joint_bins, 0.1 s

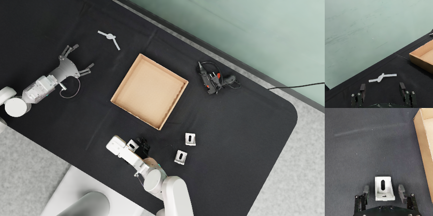R joints 43 41 -58 -96 7 43 56, 395 -73 30, 6 49 -87, 99 -14 -1, 60. L joints -11 36 26 -81 -14 -7 1, 577 232 82, 94 -30 -13, -33 -88 -35, 70. Camera 512 -116 889, 6 4 -100, 51 -86 0

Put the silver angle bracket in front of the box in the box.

128 127 127 130 127 127 127 217 128 128 128 128 128 128 128 255
